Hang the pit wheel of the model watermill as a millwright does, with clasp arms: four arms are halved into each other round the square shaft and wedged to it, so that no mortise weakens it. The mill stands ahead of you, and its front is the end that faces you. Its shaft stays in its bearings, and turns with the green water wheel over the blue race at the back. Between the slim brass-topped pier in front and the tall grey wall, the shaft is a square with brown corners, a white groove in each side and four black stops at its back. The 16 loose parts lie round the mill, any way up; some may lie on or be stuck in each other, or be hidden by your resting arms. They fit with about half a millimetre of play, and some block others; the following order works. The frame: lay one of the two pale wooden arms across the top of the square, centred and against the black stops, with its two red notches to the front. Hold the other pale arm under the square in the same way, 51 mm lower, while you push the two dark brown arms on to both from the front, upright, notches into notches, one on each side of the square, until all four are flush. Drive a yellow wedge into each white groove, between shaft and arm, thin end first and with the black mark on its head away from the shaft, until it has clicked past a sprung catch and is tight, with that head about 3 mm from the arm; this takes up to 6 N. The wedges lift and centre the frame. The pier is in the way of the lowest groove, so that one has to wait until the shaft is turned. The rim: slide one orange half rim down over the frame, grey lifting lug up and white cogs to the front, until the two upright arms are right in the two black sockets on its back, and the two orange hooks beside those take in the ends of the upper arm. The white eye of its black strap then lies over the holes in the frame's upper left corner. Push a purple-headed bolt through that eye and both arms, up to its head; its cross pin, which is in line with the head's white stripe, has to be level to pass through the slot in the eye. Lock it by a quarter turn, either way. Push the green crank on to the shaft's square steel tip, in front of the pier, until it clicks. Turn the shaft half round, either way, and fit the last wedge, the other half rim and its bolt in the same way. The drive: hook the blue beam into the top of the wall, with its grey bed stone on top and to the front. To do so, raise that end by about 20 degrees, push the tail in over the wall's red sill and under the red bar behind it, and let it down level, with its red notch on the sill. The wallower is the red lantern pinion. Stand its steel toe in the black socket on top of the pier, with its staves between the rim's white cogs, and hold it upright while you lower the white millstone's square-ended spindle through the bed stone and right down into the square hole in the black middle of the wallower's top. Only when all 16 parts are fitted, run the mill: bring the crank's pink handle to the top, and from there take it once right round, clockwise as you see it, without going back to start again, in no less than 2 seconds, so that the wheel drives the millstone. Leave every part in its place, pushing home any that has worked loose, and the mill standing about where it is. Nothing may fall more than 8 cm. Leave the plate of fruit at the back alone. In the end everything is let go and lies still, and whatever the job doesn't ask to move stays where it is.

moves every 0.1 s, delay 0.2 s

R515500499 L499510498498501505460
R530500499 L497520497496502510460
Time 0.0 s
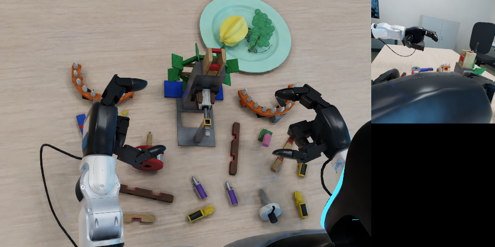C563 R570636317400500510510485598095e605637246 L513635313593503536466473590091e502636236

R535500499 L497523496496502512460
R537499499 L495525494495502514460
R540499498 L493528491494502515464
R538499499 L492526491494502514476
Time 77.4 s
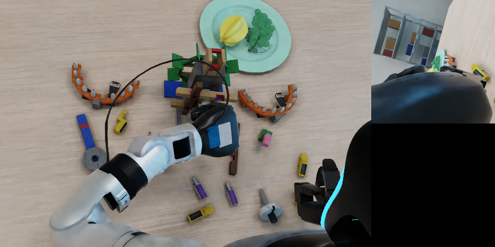C563 R600654302518507598529595488024e601632227 L542659318492592538600507503008e491626269

L501500500501500514495
L501500500500500514495
L501500500500500509495
L501500500500500504495
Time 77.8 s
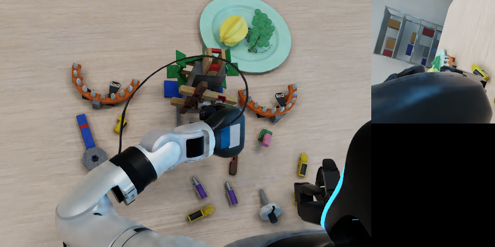C563 R600654302518507598529595488024e601632227 L542659318475589538597525503008e493625272

hold
hold
hold
L501500500500500500522
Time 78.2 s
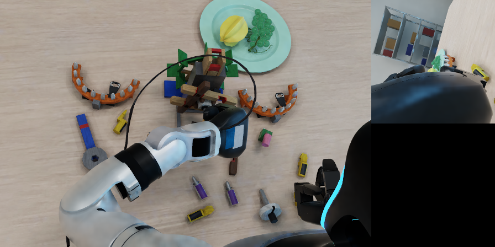C563 R600654302518507598529595488024e601632227 L542659318472588538596529503008e494625273

L501500500500500499522
L501499500500500499515
L501500500500500499511
L500500500500500500508
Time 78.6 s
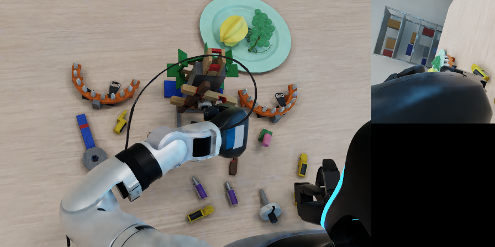C563 R600654302518507598529595488024e601632227 L543659318472588538596529503017e494625273

L500500500500500500507
L500500500500500500506
L500500500500500500505
R500500500502493500496 L502492497500500500505
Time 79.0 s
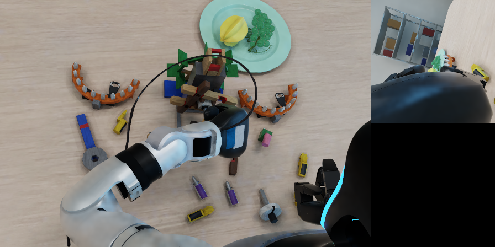C563 R600654302517506598530595489024e604631226 L543658318472588538596529503019e493625273

R499500500504485500500 L504485493500500500505
R498502500506479501500 L503478490500500499505
R497502501506478502500 L501475488499500499505
R497502501506481501500 L485482491499499499505
R497502501506483501500e511494501 L472491492499498498505
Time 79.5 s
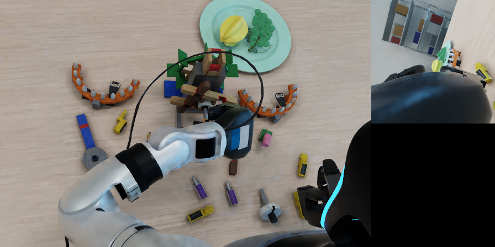C563 R599654302493499600532595503024e610628226 L542652315472588537596529504020e490623271

R499502500505487500500e505497501 L467497495499497498505
R500502500504487499500 L469498496500498497505
R499501501505487499500 L467498498500499497500
R499501501505486499500 L463500499500499498500
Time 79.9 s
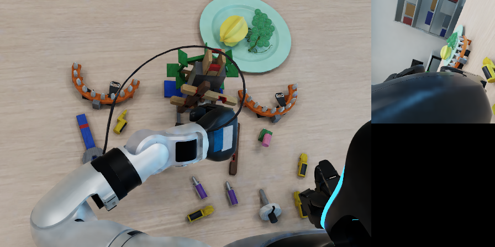C563 R598654302476494597531594514024e614625226 L532651313471589535596528507020e484619267

R499501501505487499500 L463500499
R500501501505487498500e503502506 L461502499501500499500
R500502501505488497500e500504506 L460502500
R502502501504492497500 L471501502
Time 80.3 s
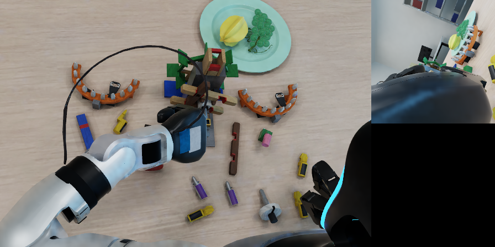C563 R596655302459488591528593524024e618624228 L518652311472590534596527507020e478613260

R502502501504492497500 L470500502502502501500
R501501502505490497500 L465501500501503502500
R500502502505488496500 L455502499501504504500
R500501501504492497500e501503506 L468501500501502502500
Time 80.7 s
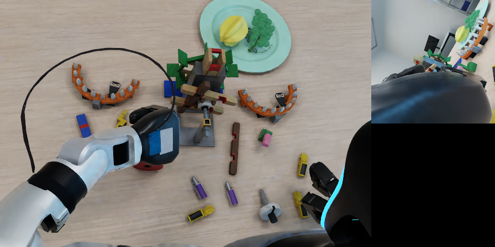C563 R595655302448485584527591532024e618624230 L507653311472589537596528505020e475607256

R499503500505489497500e501504507 L482500501
R498502501508485496500 L493500501
R498503502509482493500 L495500501
R497504501509481493500 L495500501
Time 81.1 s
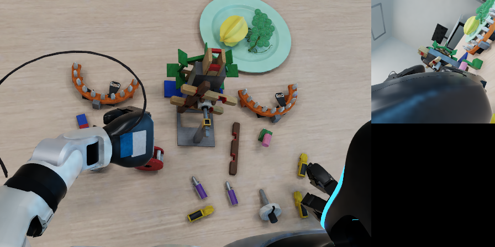C563 R594655302435481574523587543024e620624233 L500653310473588538596528502020e473603255

R495505501510481493500 L495500501
R495505501510481492500 L495500500
R495504502511482492500 L496500500
R495504502511482492500 L498500500
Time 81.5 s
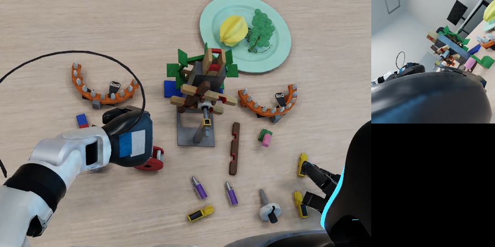C563 R591657302418478553517579559024e623624238 L500653310472588538596529503020e473603255

R495504502512483491500
R495504502512483491500
R495503503513483490500
R495503503513483490500
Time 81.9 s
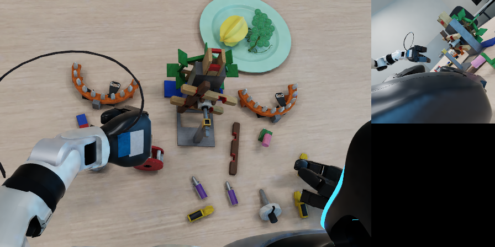C563 R587658301407480530508569572024e625623243 L499653310472588538596529503020e473603255

R495503503513483490500
R494503503514484490500
R494503504514484490500
R494503504514484489500
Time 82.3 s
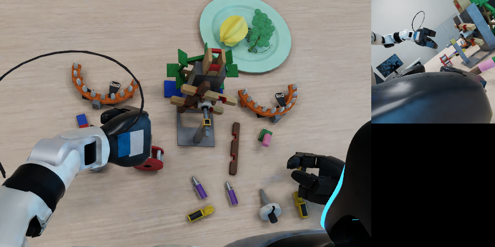C563 R584659301401488504496555583024e625623248 L499653310472588538596529503020e473603255

R495502504514485490500
R496502503513487490500
R498501504511490492500
R497501505511490492500
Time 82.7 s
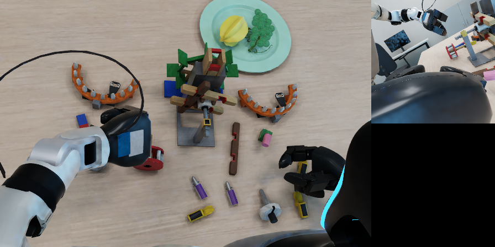C563 R581660301401499485485544589024e625624251 L499653310472588538596529503020e473603255

R496500506512489492500
R498501505511491492500
R501500505507495495500
R502499505504499498500
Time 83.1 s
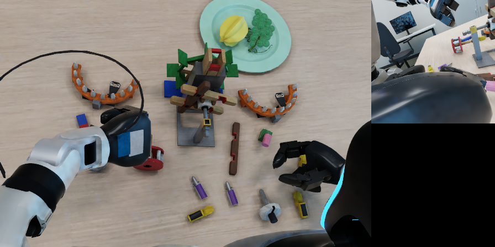C563 R578661301404507474478536591024e625624253 L499653310472588538596529503020e473603255

R503497507503500499500
R503497507
R503497506
R504498506
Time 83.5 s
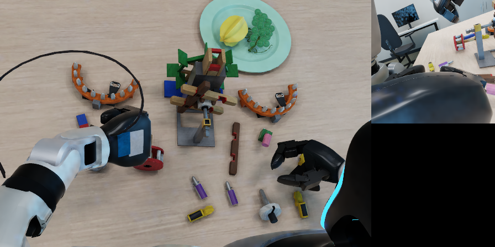C563 R578661301404509472476534591024e625624253 L499653310472588538596529503020e473603255

R503498505
R503498504
R501498502
R501499502
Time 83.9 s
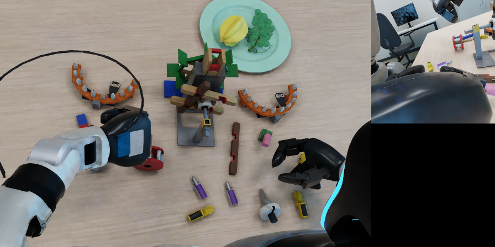C563 R579661302404510472477533591024e625624254 L499653310472588538596529503020e473603255

hold
hold
hold
hold
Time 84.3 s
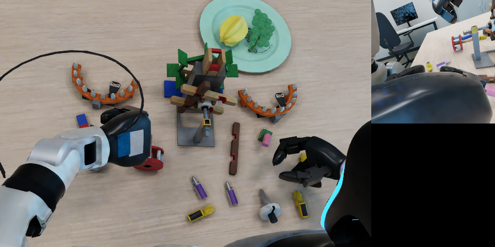C563 R579661302404510472477533592024e625623254 L499653310472588538596529503020e473603255

R496501500505495496500
R493502500510490492500
R490504499514486490500
R489504498515485490500
R489504498515485489500
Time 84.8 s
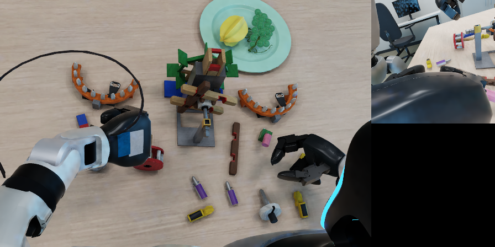C563 R577661302408519465471526592024e625623256 L499653310472588538596529503020e473603255

R489504498515485489500
R489503498515485489500
R489504498515485489500
R489504498516486489500
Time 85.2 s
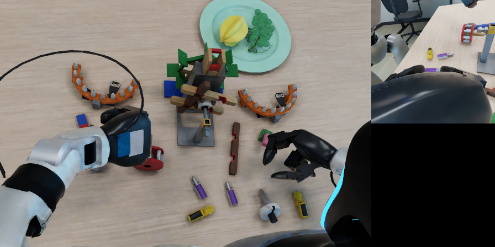C563 R574663302420540455456512589024e625623258 L499653310472588538596529503020e473603255

R489504499516486489500
R489503499516486489500
R490503499516486489500
R490503498517487489500
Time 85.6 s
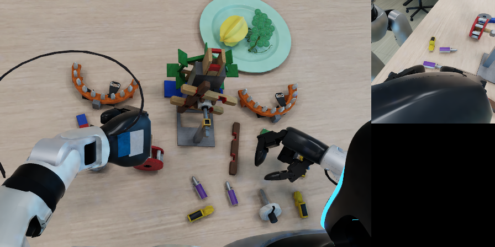C563 R571664302432557453444502583024e624623260 L499653310472588538596529503020e473603255

R490503498517487489500
R490503499517487489500
R492504500517488489500
R492504500518488489500
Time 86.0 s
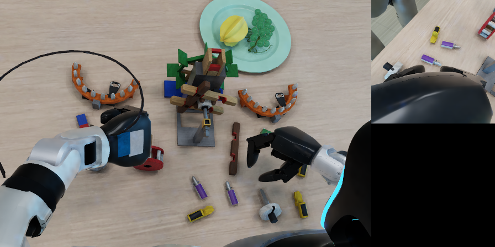C563 R568665302448574457432494573024e624623262 L499653310472588538596529503020e473603255

R491503500518488489500
R491503500518488489500
R490503500518488490500
R491503500518489490500
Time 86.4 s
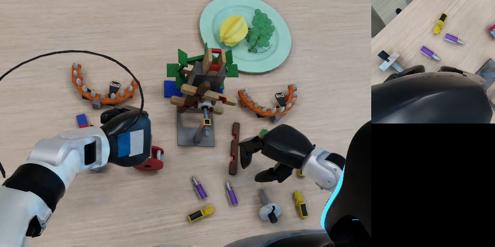C563 R566666302464588468421490561024e623623264 L499653310472588538596529503020e473603255

R491502500518489490500
R492502501519489490500
R492502501519489490500
R492502501519489490500
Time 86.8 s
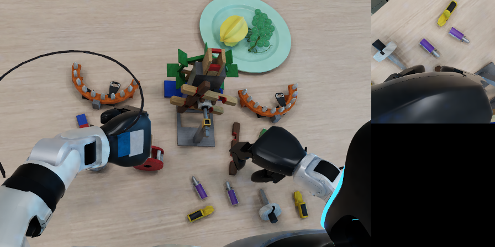C563 R565668302479596484413489547024e622624264 L499653310472588538596529503020e473603255

R492502501519489490500
R492502501519489490500
R493503501519489491500
R495504501519489490500
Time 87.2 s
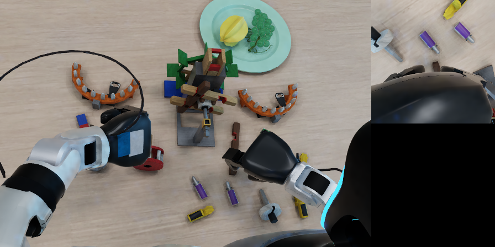C563 R563669303492600504406491534024e621626265 L499653310472588538596529503020e473603255

R495504501520489490500
R495504500520489490500
R495504500520489491500
R495502499512493494500
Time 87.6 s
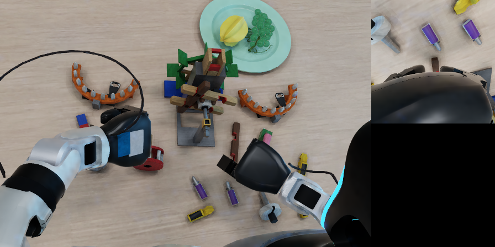C563 R563671304503595530402497519024e619627264 L499653310472588538596529503020e473603255

R496501498506496498500
R496500497
R496499497
R496500497
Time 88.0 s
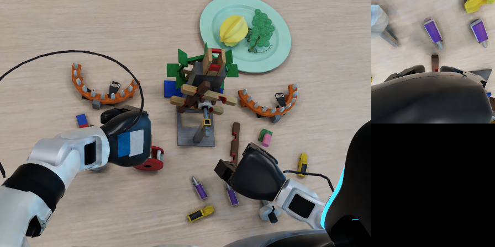C563 R563672305505592538401500515024e619628264 L499653310472588538596529503020e473603255

R496500496
R496500497
R497500498
R498499499
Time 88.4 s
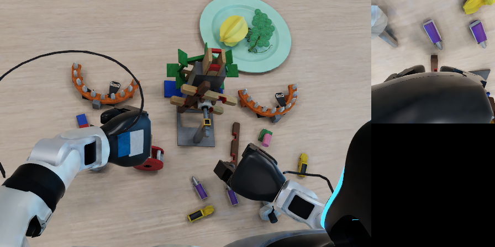C563 R562672304505592538401499514024e619628264 L499653310472588538596529504020e473603255

hold
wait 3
R501507503
R501512505
R502515506
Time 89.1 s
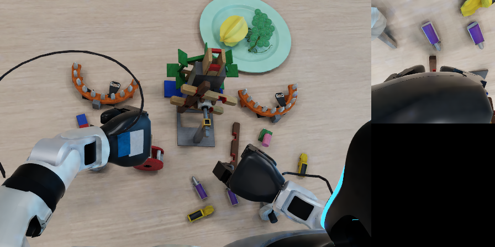C563 R561672304503592539401498513024e618628264 L499653310472588538596529504020e473603255

R503513506
R503511506
R502509505
R502508505
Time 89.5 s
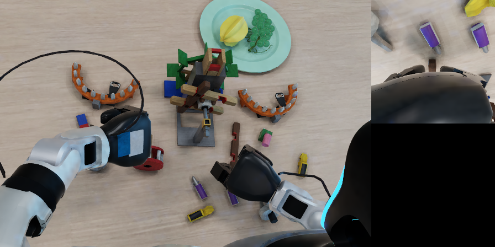C563 R562677305504592539401499513024e616630264 L499653310472588538596529504020e473603255

R502507504e497499508
R502507504e497499509
R502506503
R503506501
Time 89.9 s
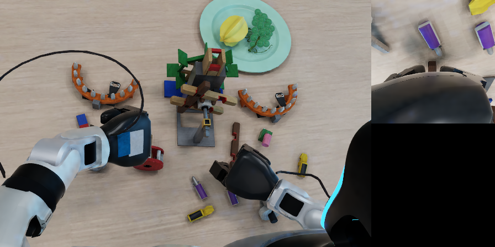C563 R561678307503592540401498512023e615630265 L499653310472588538596529504020e473603255

R500502501
R500501502
R500501502499501500477
R501501502499501500477
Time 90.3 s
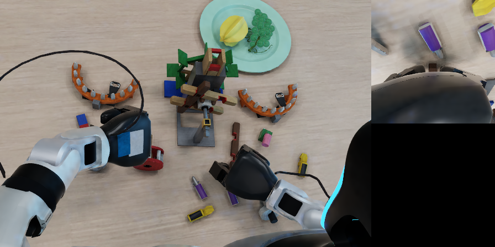C563 R562680306504592539401499513023e615630266 L499653310472588538596529504020e473603255

R501500501499500500487
R501501501499500500491
R501501500500500499491
R501501500500500499491
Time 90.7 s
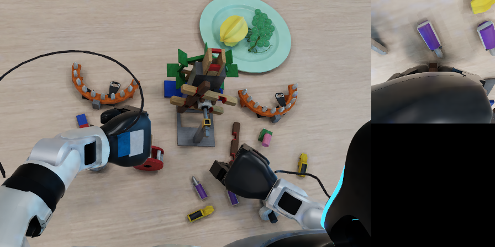C563 R562679307504592538401498513013e615630267 L499653310472588538596529504021e473603255

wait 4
R501488500 L500500501496495495509
R501476500 L501500501493489490509
R507467501 L502501502491486487508
R514464505500499502491 L504501503491486487507
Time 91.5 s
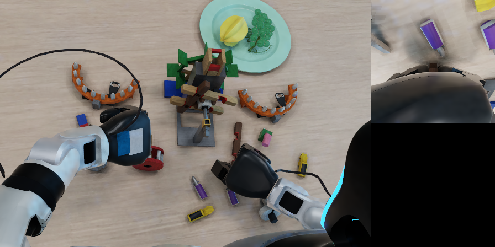C563 R564676307507592538401502514013e618627267 L499653311475591532597523510023e474604255

R516470505 L503501503493489490506
R518475506499499502491 L504500503494490491505
R524479508 L504500504494490491505
R531479510499500501491 L505500505493490490505
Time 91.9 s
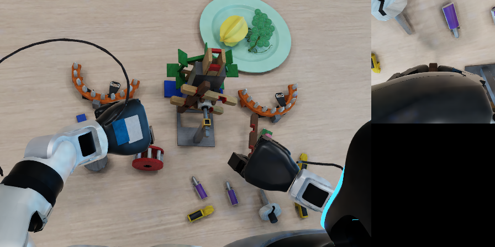C563 R570668308508593536401503513013e624620268 L500654312481596522597514520025e474605256

R518484507 L503500503495493493505
R518485507500500503491 L504501504495493493505
R524483509502500504491 L505501505495492491505
R535481511502500503491 L506501506494490490500
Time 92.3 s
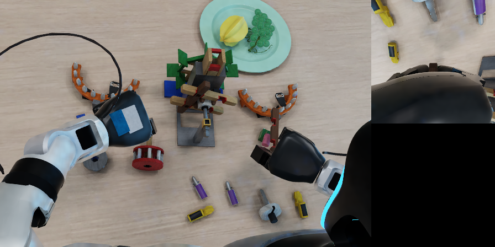C563 R581663311509593535401504513013e630609267 L501654314490598514595506531025e475607257

R522486507501500503491 L504501503495493493500
R523486508502500503491 L505500504495493493500
R527484509503500503491 L506500506495492492500
R537481512504501502491 L508500507494490490500
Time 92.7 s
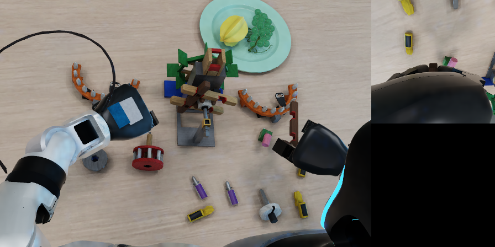C563 R589659313506593535401502513013e633603266 L502654315496600509592500538025e476609258

R524486509503501503491 L505500505496493493500
R511491506 L506499508495491491500
R503495504 L508499511493488489500
R503496504 L511500513491485485500
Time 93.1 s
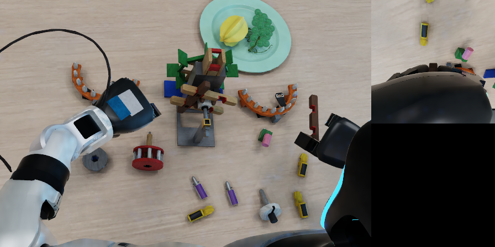C563 R598655315505593537401500513013e634597265 L504654317505600503588494548025e477612260

R503496504 L511500514490484485500
R503496503 L511500514490484485500
R502497502 L511499514490484485500
R501498502 L511499514491484485500
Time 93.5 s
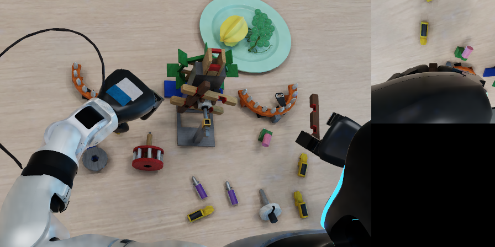C563 R598655316504593537401499513013e634597265 L507655322522597494576486564025e480615262

R501498502 L511498515491484485500
L510498515491484486500
L510498514491484486500
L511499514491484485500
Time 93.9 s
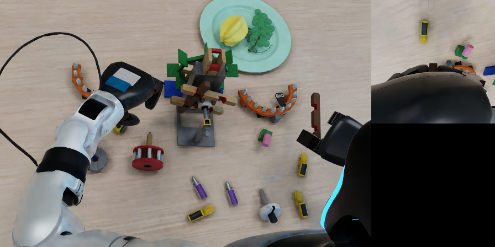C563 R599654316504592538401499514013e634597265 L511655327540591490558483579025e483619265

L511499514491484485500
L511499513491484486500
L510499511491485486500
L511500510491485486500
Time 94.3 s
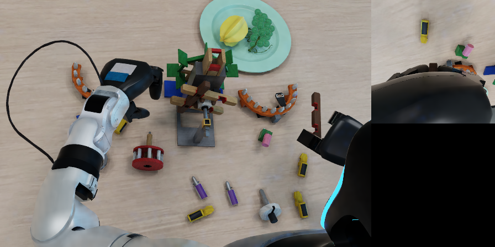C563 R599654316504592538401499514013e634597265 L514656331558581491538483591025e487623267

L511500509491485486500
L508499507494490491500
L508499505495492492500
L509499505495492491500
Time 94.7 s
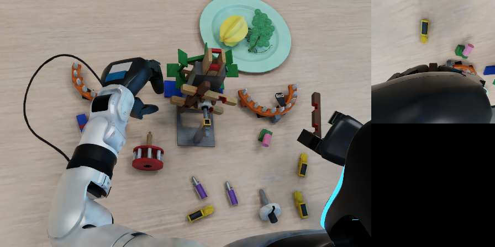C563 R599654316504592538401499514013e634597265 L516657334572569495517490598025e491626268

L510500504495491491500
L509500504495491491500
L510501503495490490500
L511501502495491490500
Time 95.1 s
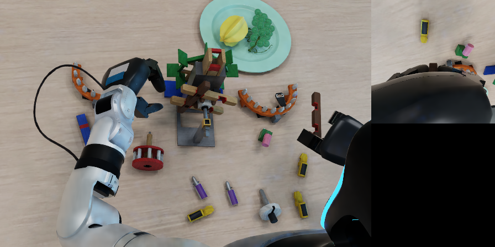C563 R599654316504592538401499514013e634597265 L518658335579561499504495600025e493628269

L509500501497495494500
L506499500
L505498500
L506497500
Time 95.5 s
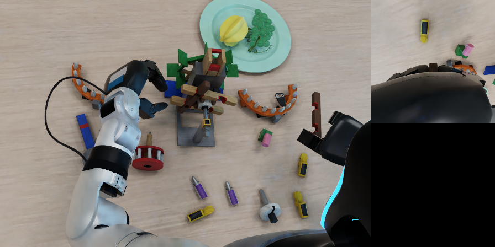C563 R599654316504592538401499514013e634597265 L519659336583556503496500600025e495629269

L506498500
L506498500
L505498500
L504499499
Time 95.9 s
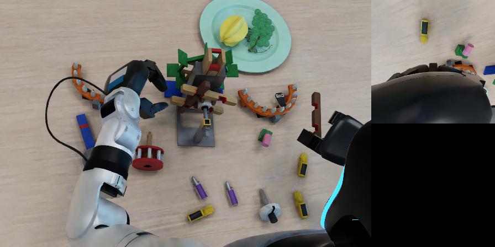C563 R599654316504592538401499514013e634597265 L520659336583555503497499600025e495629269

L503499500
L501500500
hold
hold
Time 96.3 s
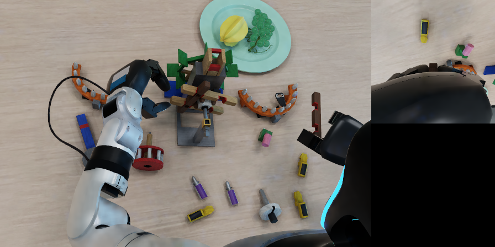C563 R599654316504592538401499514013e634597265 L521658336584555503498499600025e495629269

hold
L505503500
L509506500
L509507500
L507506500
L506505500
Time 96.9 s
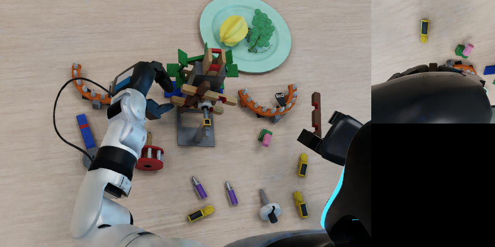C563 R599654316504592538401499514013e634597265 L523660335584554502498499600025e497630269

L506505501
L506505501
L505505500
L504504500
